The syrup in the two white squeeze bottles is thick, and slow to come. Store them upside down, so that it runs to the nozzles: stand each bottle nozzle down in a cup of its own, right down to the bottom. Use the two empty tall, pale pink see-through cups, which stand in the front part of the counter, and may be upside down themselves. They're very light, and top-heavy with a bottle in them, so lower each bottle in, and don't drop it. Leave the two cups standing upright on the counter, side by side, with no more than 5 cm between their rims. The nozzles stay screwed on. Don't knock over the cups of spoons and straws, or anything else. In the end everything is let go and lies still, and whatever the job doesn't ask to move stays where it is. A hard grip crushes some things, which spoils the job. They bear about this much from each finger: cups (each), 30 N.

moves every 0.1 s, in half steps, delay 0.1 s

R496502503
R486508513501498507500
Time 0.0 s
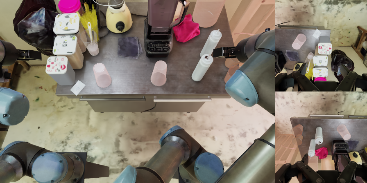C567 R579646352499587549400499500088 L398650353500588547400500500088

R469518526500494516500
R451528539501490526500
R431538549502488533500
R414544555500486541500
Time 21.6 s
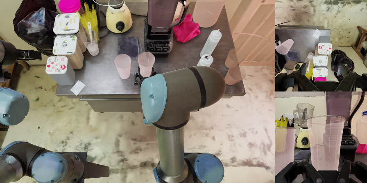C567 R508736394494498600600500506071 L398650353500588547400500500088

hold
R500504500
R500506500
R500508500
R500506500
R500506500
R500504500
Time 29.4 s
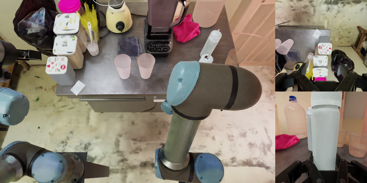C567 R586740388565518574575501434058 L398650353500588547400500500088

R405406493524490514490
R403410496525488516490
R400412499526486519490
R399414500526486519490
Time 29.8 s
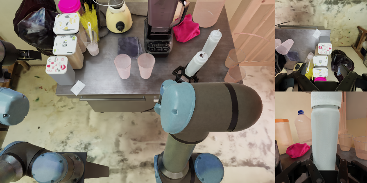C567 R570725386559513580578515440058 L398650353500588547400500500088

R395416503527486522490
R394418505527484522490
R394420505526484524490
R392420504526484524490
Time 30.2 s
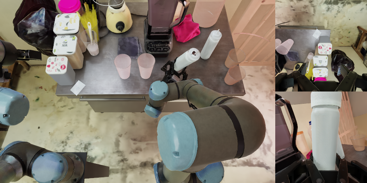C567 R552710387550507587580535451058 L398650353500588547400500500088

R390422505525482525490
R390424505525482525490
R389426506522482526490
R389426506522482526490
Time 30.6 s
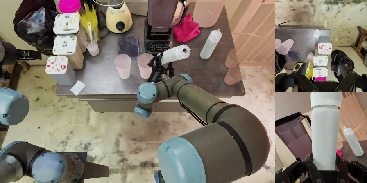C567 R532697388539500592578553467058 L398650353500588547400500500088

R389426506521480528490
R390426505523480529490
R389426506520478530490
R389428506520478530490
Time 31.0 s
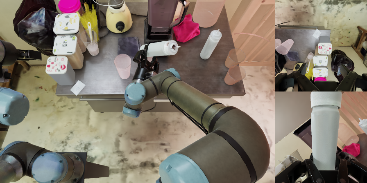C567 R512684389529493596570570484058 L398650353500588547400500500088

R388430508517478530490
R386428507517478530490
R388428508516478529490
R387430505516476529490
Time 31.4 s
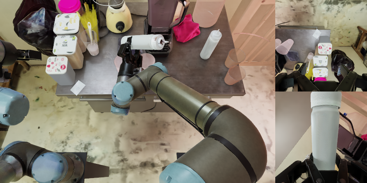C567 R492671390517487598556583501058 L398650353500588547400500500088

R426456505516478566490
R467482502515478600490
R501500503514478627490
R500500500515478625490
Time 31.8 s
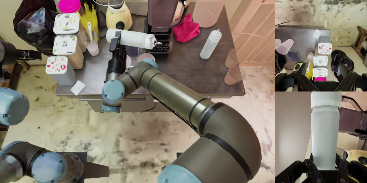C567 R480664391511483598513598516058 L398650353500588547400500500088

R500500500514478627490
R500500500514478627490
R500500500514478627490
R499498502515478628490
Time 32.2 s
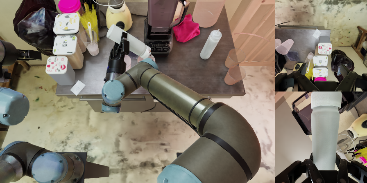C567 R480664390511483598438575520058 L398650353500588547400500500088

R499500502515478625490
R499500502515478625490
R500500500510486581490
R500500500504494537490
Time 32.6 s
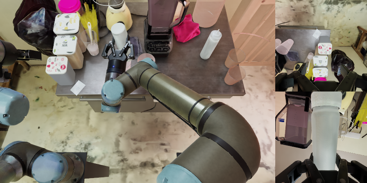C567 R480664391511483598401508513058 L398650353500588547400500500088

hold
hold
hold
R495518504
R490562513
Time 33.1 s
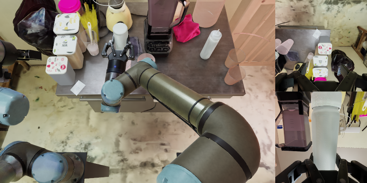C567 R480664391511483598401500511058 L398650353500588547400500500088

R485620519
R485664519
R490676513
R498656503
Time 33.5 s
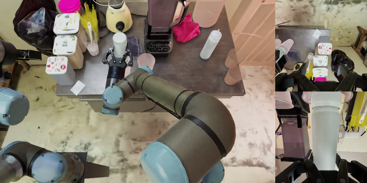C567 R478685393511483598401500511058 L398650353500588547400500500088

R504608497
R504550497
R501512498
hold
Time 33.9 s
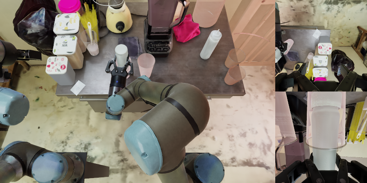C567 R478702393511483598401500511058 L398650353500588547400500500088

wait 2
R500502500
R500504500
R500506500
R500506500
R502506501
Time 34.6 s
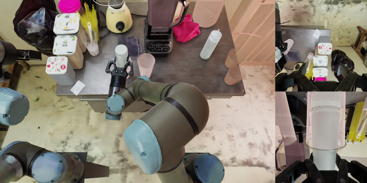C567 R478703393511483598401500511058 L398650353500588547400500500088

R502506501
R500506500
R500506500
R500506500
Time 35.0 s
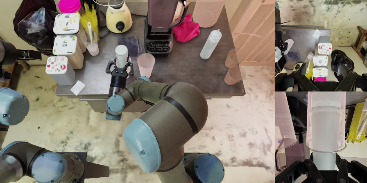C567 R478704393511483598401500511058 L398650353500588547400500500088

R500506500
R500508500
R500508500
R500508500
